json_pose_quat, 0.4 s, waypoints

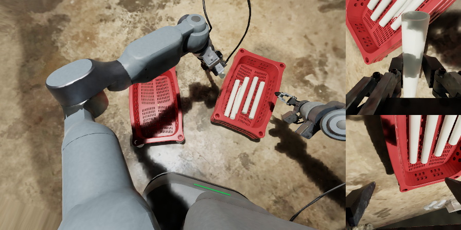R 527 -242 223, 59 8 -80, 15 97 20, 100. L 568 95 256, 22 -47 -85, -64 60 -49, 25. Camera 156 204 903, 22 6 -97, 26 -97 0
{"right": {"position": [0.527, -0.242, 0.223], "rotation": [0.306, 0.103, 0.944, 0.074], "gripper": 0.100}, "left": {"position": [0.568, 0.095, 0.256], "rotation": [0.013, -0.360, 0.893, -0.270], "gripper": 0.025}}

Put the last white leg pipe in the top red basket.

{"right": {"rotation": [0.306, 0.104, 0.944, 0.073], "gripper": 0.101}, "left": {"position": [0.548, 0.028, 0.227], "rotation": [0.082, -0.189, 0.965, -0.159], "gripper": 0.000}}
